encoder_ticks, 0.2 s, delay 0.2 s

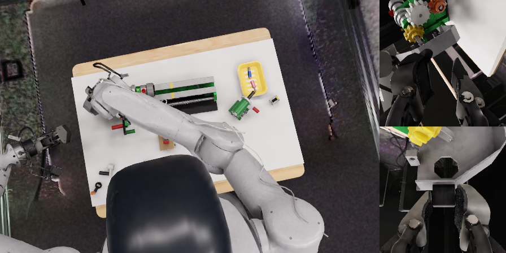R joints -28 -106 29 -52 125 -19 -65, 503 182 204, 39 30 -87, -61 79 0, 27. L joints 33 -34 11 -50 128 56 42, 399 331 120, 31 -84 -44, 16 50 -85, 20. Camera 155 -49 1361, 14 -3 -99, -20 -98 0
1728,846,2384,1461,3476,1835,1312,27,2421,1665,2178,1474,3501,2682,2523,20

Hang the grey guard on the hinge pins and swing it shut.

1729,846,2380,1472,3479,1838,1324,0,2421,1665,2178,1474,3501,2682,2523,20
